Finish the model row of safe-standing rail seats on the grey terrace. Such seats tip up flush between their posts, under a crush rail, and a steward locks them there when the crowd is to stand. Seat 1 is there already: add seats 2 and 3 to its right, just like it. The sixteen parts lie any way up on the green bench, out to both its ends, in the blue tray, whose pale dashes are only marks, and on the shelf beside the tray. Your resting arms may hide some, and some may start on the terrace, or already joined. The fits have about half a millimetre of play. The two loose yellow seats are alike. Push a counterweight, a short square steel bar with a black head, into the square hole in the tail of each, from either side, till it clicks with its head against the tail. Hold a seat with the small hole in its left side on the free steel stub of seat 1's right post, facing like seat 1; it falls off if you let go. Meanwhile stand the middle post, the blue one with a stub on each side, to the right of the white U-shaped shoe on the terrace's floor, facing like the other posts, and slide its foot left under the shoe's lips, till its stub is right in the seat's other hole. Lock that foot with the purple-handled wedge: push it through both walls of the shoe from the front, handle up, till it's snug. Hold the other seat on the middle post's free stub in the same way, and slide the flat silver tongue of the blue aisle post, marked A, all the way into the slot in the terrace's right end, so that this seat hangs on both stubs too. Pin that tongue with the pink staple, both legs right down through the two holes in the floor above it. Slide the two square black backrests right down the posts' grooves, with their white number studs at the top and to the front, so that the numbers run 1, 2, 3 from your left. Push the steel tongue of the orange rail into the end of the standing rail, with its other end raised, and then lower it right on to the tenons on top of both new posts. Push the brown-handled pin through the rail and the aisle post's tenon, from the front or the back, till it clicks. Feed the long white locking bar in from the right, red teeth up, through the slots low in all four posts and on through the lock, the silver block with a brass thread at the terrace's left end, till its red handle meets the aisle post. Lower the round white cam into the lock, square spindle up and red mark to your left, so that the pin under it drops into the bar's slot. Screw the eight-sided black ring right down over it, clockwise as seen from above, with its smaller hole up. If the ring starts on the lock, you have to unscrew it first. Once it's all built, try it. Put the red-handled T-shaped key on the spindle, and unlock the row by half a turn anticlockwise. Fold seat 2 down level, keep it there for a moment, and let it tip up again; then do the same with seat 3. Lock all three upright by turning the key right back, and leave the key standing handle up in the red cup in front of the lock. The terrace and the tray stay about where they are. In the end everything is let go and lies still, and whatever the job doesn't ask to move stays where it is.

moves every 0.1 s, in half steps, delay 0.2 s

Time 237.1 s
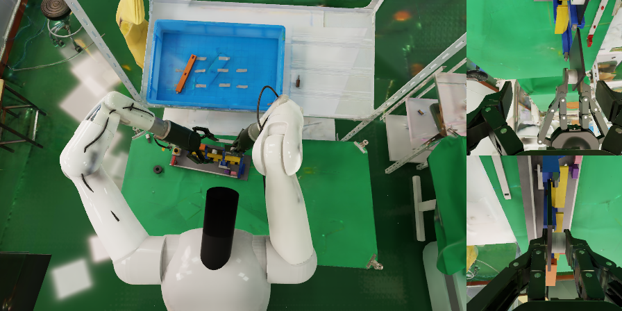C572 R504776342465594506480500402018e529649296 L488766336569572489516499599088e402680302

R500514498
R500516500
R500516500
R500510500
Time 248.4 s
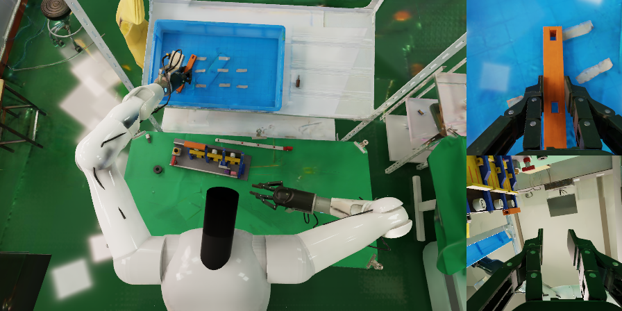C572 R523776301408528527467482407027e615699265 L457762431526563573592507462022e410681307

L498492500
L500486498
L499464494
L500446490
L498436490
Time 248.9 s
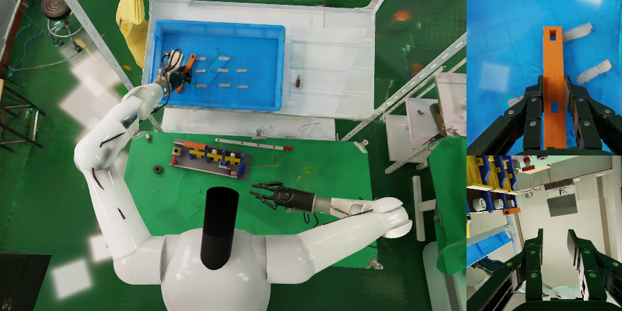C572 R523776301408528527467482407027e615699265 L457759430526563573592507462022e409679306

L500438490
L499464494
L500486498
hold
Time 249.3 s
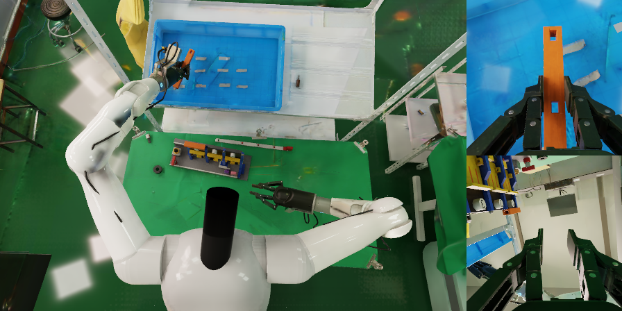C572 R523776301408528527467482407027e615699265 L457748429526562574592507462022e408674304

hold
hold
L525482465495514503490
L553462431491530505490
L563462418491536503490
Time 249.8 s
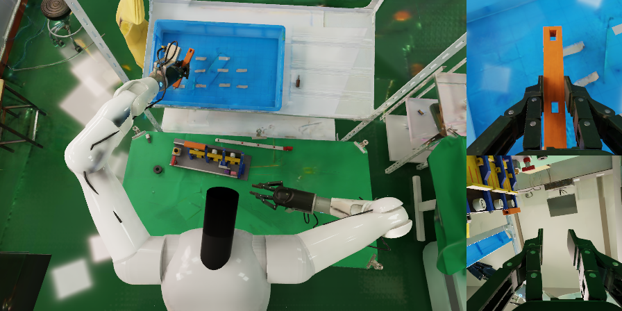C572 R523776301408528527467482407027e615699265 L458748426527564571590509458022e407673303

L557478420490534502490
L551494417490536502490
L551492417492536499490
L545502414490536497490
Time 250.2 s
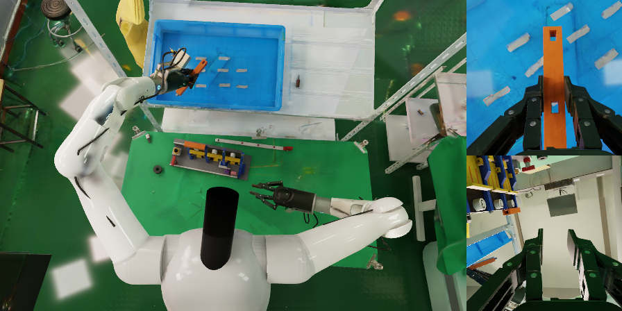C572 R523776301408528527467482407027e615699265 L471742409543569558575509434022e404672301

L544508412490536499490
L546512410490536497490
L548514410493538495490
L546522412493538495490
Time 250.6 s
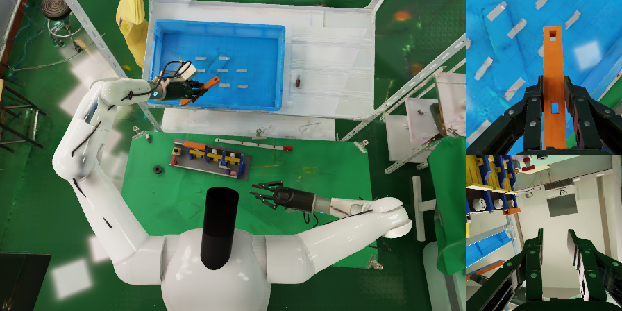C572 R523776301408528527467482407027e615699265 L479742393555572543557505418022e403674301

L547526414495538495490
L551536417495538493490
L553542419497538493490
L550558421497538495490
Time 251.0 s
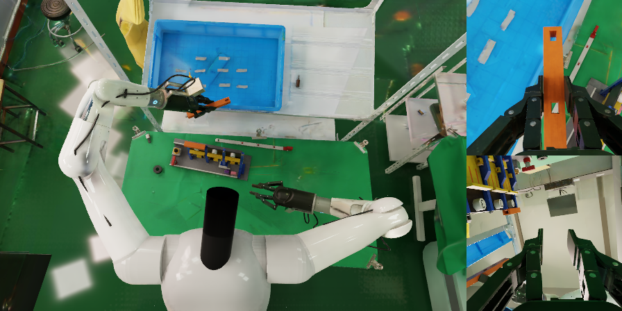C572 R523776301408528527467482407027e615699265 L489747374568570521528501404022e405681304

L552564421497540495490
L550576421499538496490
L550582421499538496490
L546588424498536498490
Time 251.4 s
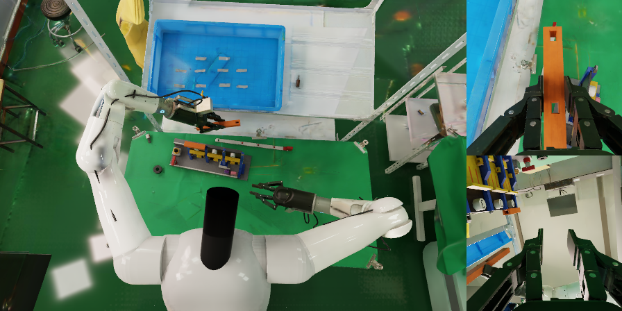C572 R523776301408528527467482407027e615699265 L499760358573568501501500400022e412690309

L550588425498532498490
L530564448498518498490
L506544471
L496530489
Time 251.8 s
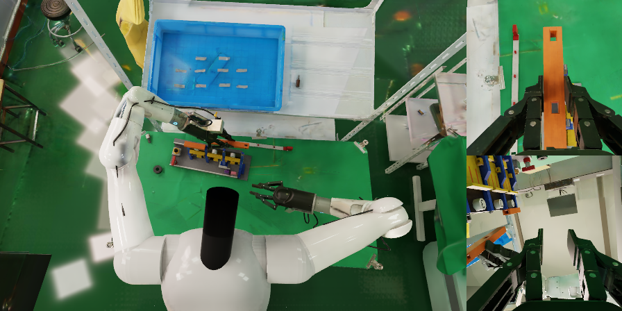C572 R523776301408528527467482407027e615699265 L506775346573567486481501402022e419699312

L496528489
L497520491
L497516493
L498510498
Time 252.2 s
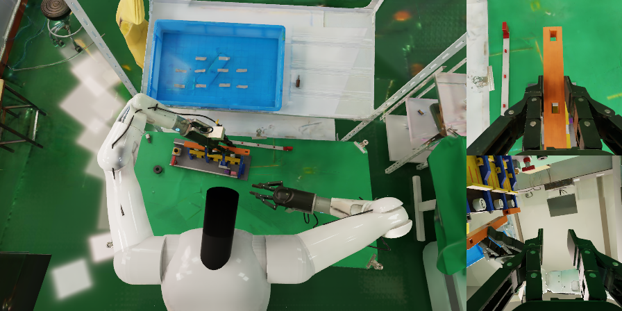C572 R523776301408528527467482407027e615699265 L506781342573567485479501402022e415703311

L498506498
L498504500
L498504500
L498504500
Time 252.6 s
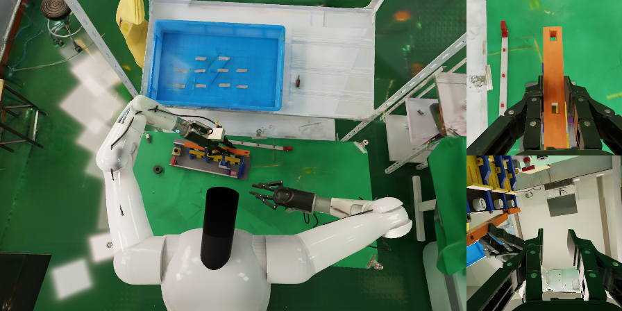C572 R523776301408528527467482407027e615699265 L506782342573567485480500402022e415704310

L500504498
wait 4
L498504500
L496510499
L496512501502500502490
L496512501
L498504502
L498502502
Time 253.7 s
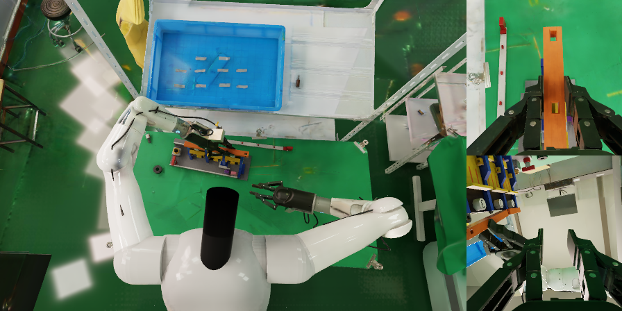C572 R523776301408528527467482407027e615699265 L506784342572567485479501402022e414705310

hold
hold
hold
hold
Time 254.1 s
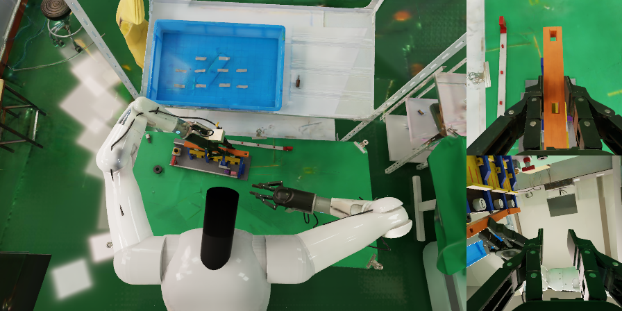C572 R523776301408528527467482407027e615699265 L505784342572567486480501402022e414705310

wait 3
L496502501
L493502503
L494502501
L496500499
L494500499
L494500499
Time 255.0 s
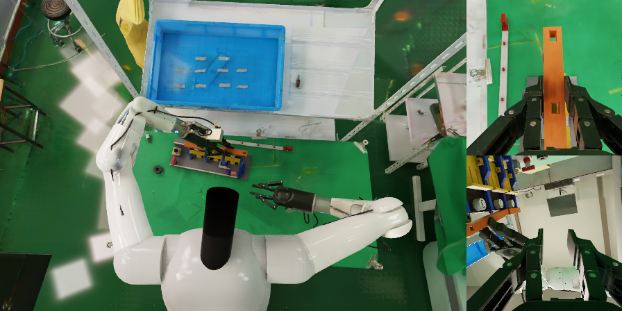C572 R523776301408528527467482407027e615699265 L504784343572568486480501402022e414705310

L492498499e492494497
L490498499e492494497
L488500500
L490498500
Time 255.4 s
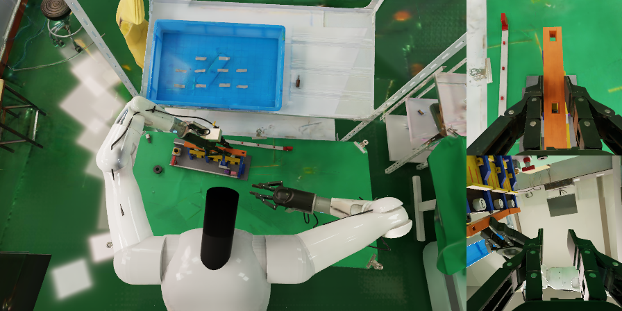C572 R523776301408528527467482407027e615699265 L503784343573567486480501402022e414705310

L494498499
L496498499
L496498499
L496500499
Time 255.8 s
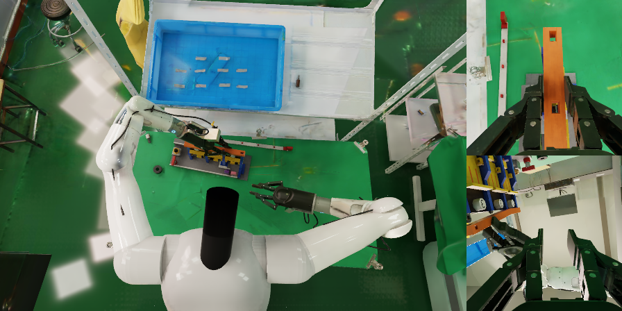C572 R523776301408528527467482407027e615699265 L502784343573567486480501402022e414704310

L500500500
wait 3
L500502500
L498504502501500504490
L498506502
L500506502501500504490
L500506502501500504490
L500506502501500506490
L500506502501500506490
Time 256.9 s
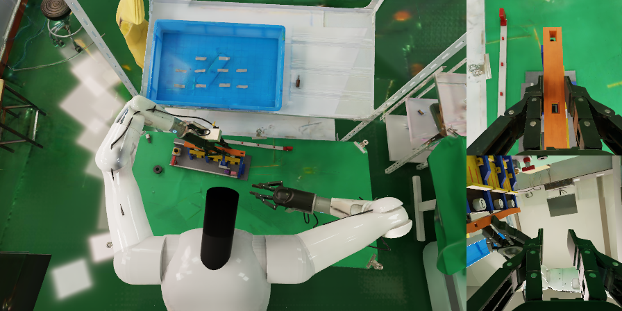C572 R523776301408528527467482407027e615699265 L502785343570570486480501402022e414703310

L500506502
L500508502503500507490
L498510502503500509490e498482500
L498508502503500509490
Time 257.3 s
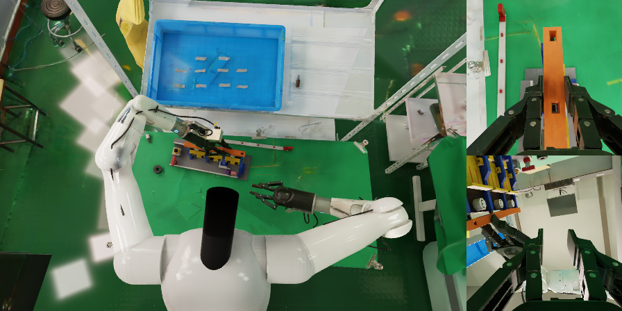C572 R523776301408528527467482407027e615699265 L502786343568572486480500402022e414702311

L500508502503500507490
L500508500503500507490
L500506502
L498506502
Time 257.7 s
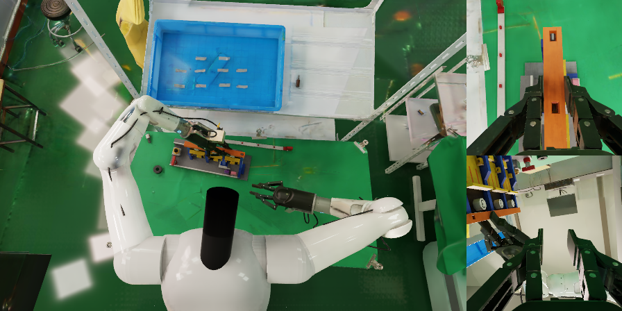C572 R523776301408528527467482407027e615699265 L502787343564575487480501402022e414699311

L498506502
L498506500
L498506500
L498506500
L498506500
L500500500
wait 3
L500500500500500500514
L500500500500500500510
L500500500500500500508
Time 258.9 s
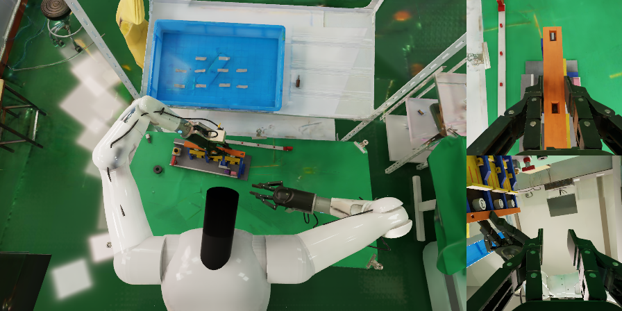C572 R523776301408528527467482407027e615699265 L502787343564576488480501402022e414699311

L504496499
L504496501
L504496501
L500490500
L498482498
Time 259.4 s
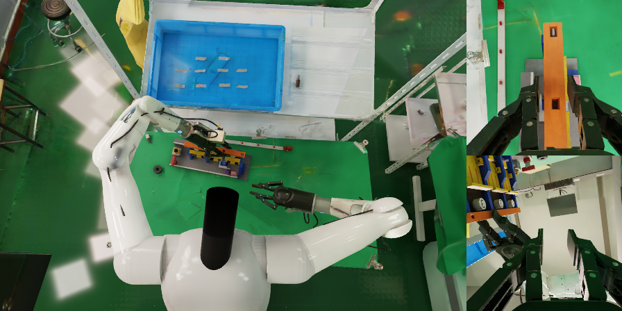C572 R523776301408528527467482407027e615699265 L501788344563577488480501402031e414698311

L494470501
L487464504
L485462506
L485462506
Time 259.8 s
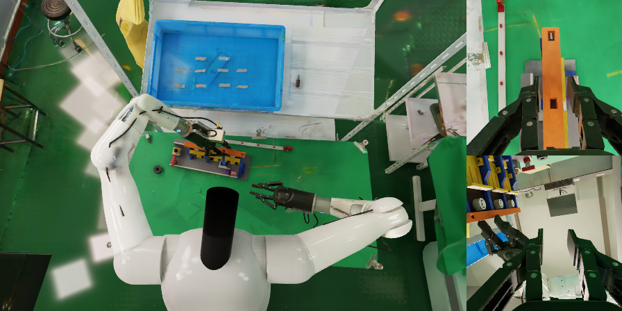C572 R523776301408528527467482407027e615699265 L500783343563576488480501402031e414696310

L491476503
L498490502
hold
hold
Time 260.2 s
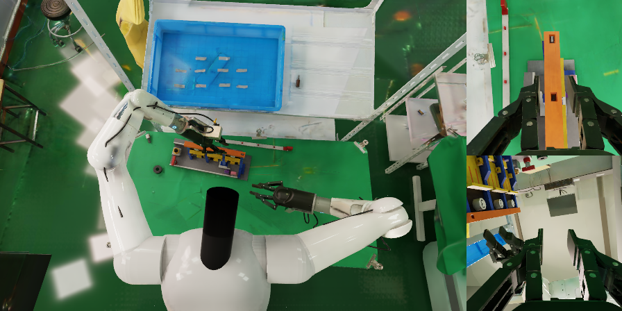C572 R523776301408528527467482407027e615699265 L498779344563576488480501402031e413693310

hold
R519488533518488487510
R539476566534474473510
R547468580541468468507
R542468567537468467500
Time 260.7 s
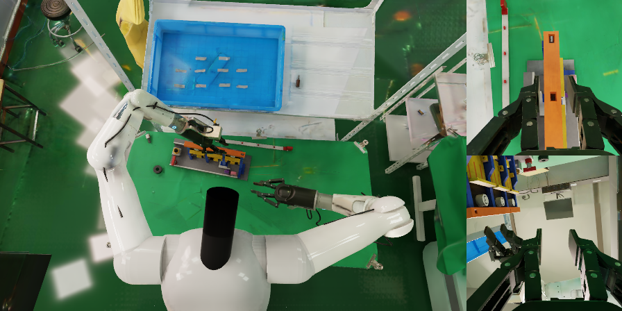C572 R527774307409533523474496403035e614694267 L498779344564576488480501402031e413693310

R543464563534470465500
R545458565534472463500
R544452567534474463500
R544450567532476462500
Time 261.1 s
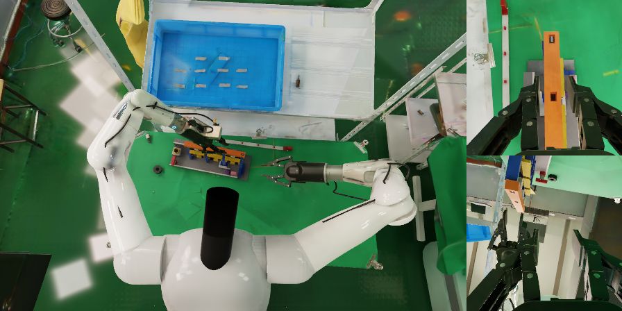C572 R535768319414548515495521402037e610683273 L498778344564576488480501402031e413693310

R543452565530478464500
R541454565530478462500
R541458565528478462500
R541462567528480462500
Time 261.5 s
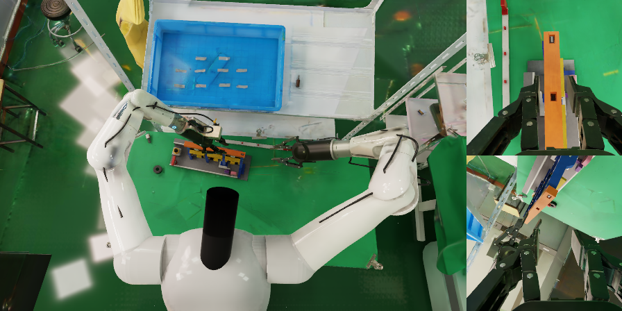C572 R545757335428568515522543412037e601668279 L498778344564576488480501402031e413693310

R537472566526480461500e457454518
R538476570526480459500
R537486574524478461500
R537492576524478461500
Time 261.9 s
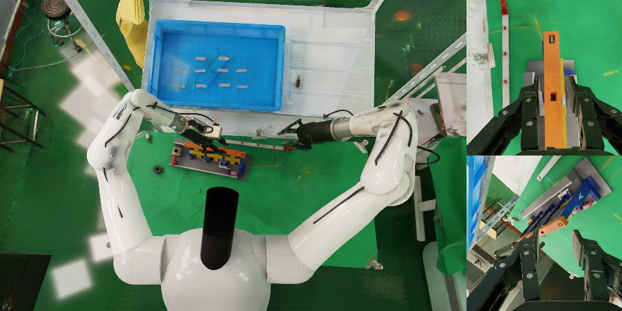C572 R553750349447582521547549426037e592658283 L498778344564576488480501402031e413693310

R533502576522478461500
R534504582522478459500
R535506590520476459500
R535510590520474459500
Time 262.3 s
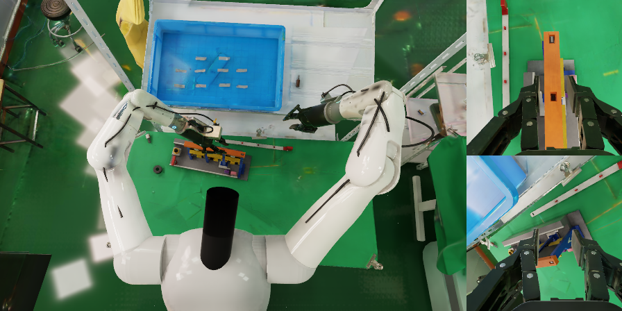C572 R560750365467590528571544444037e581654289 L498778344564576488480501402031e413693310

R530508594520476459500
R530502596520476459500
R532496598520476459500
R533492600520476459500
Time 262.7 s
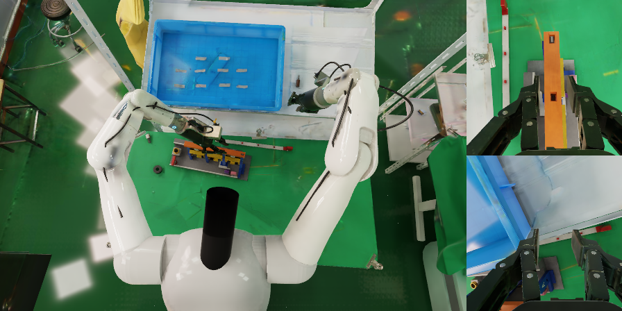C572 R567751384488592538590526464037e570654296 L498778344564576488480501402031e413693310

R528490585516478464500
R524494570513482468500
R519496549510488477500
R511498536507492483500
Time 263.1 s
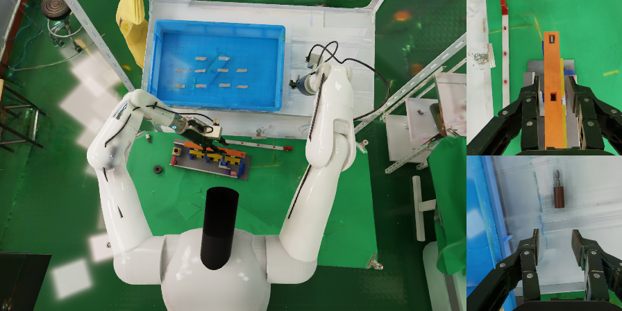C572 R572749400503588547598507480037e562656301 L498778344564576488480501402031e413693310

R508498517503496492500
R501500506
hold
hold
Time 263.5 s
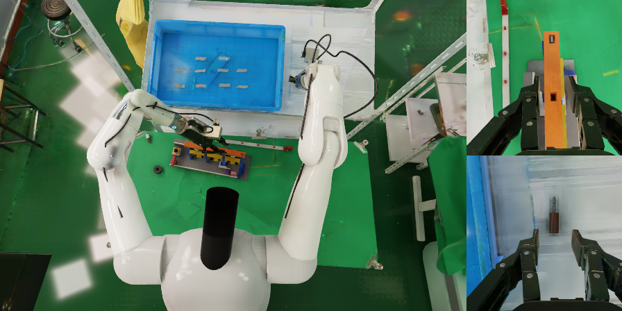C572 R575748407509585551599499485037e558658302 L498778344564576488480501402031e413693310

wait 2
R499518506
R500536512504500499500
R500542512
R504530511
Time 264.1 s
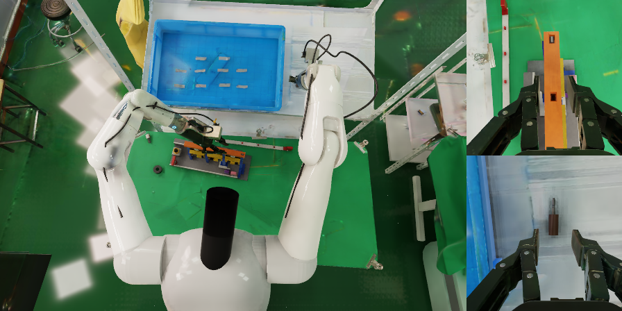C572 R575751407509585552599499485037e558659303 L498778344564576488480501402031e413693310

R504522513
R503516505
R503510505
R501512506
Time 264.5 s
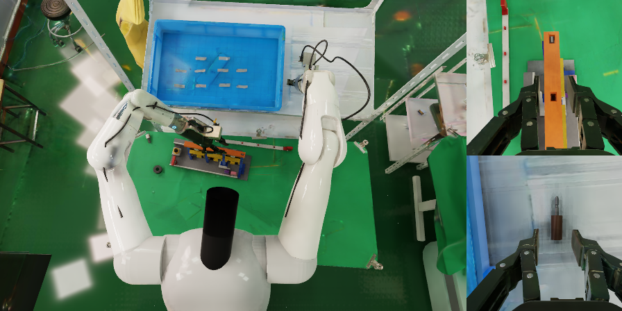C572 R575758409509585553599499485037e559660304 L498778344564576488480501402031e413693310

R501516504
R501514504
R501512506
R501514504
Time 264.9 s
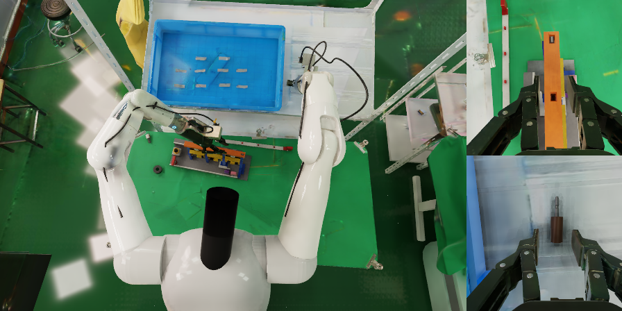C572 R575760410509584553599499485037e559662305 L498778344564576488480501402031e413693310

R502508502
hold
hold
hold
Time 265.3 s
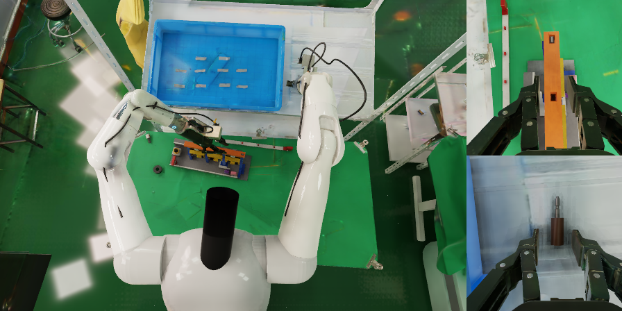C572 R575762411509584553599499485037e559663305 L498778344564576488480501402031e413693310

hold
R500500500500502500463
R500500500500502500463
R500500500500500500475
R500500500500500500487
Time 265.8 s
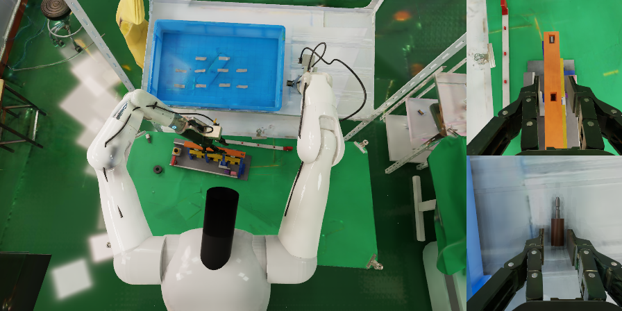C572 R575762411510584553599499484013e559663305 L498778344564576488480501402031e413693310

R500502500500500500487
R500502500500500500487
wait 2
R500494498
R501488496
R499466494
R499444494
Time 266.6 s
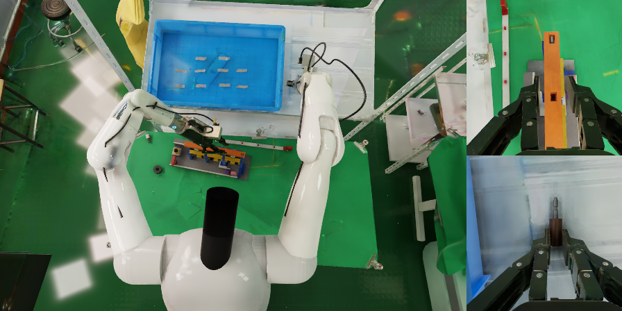C572 R575761410510585552599499484013e559662305 L498778344564576488480501402031e413693310

R499432496
R495436493
R494462497
R496484501
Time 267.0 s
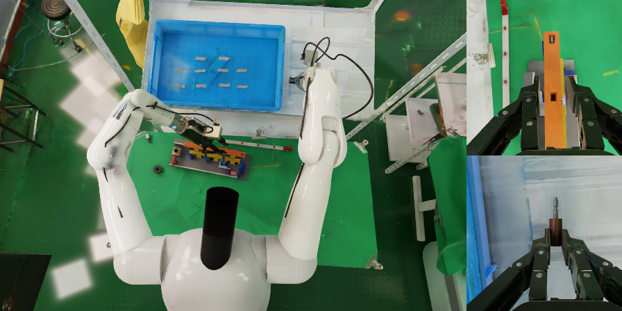C572 R575751408510585552599498484013e558659303 L498778344564576488480501402031e413693310

R496496501
R496496501
R495496503
R495496503
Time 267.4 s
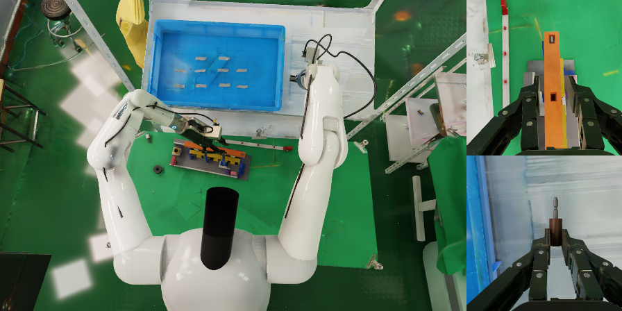C572 R575749408510585553599498484013e558658302 L498778344564576488480501402031e413693310

R497496504
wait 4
R499502465498498516490
R496504433495496532490
R504496418496500538490
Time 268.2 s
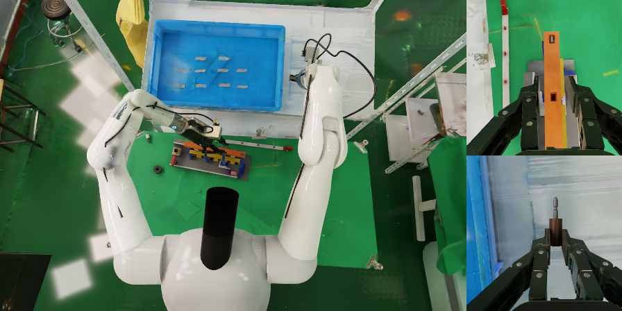C572 R574749407507585552599500485013e560657301 L498778344564576488480501402031e413693310

R496496417498498540490
R493496410500498540490
R496498404500500540490
R492498404502500541490
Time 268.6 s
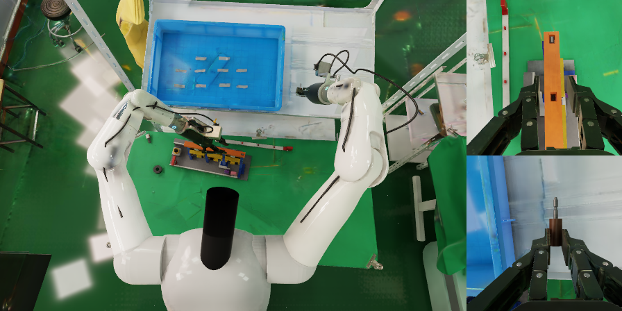C572 R573749390484585550596525488013e580652288 L498778344564576488480501402031e413693310

R491500400504500541490
R487508399504500541490
R487512401506502539490
R482520402506502539490
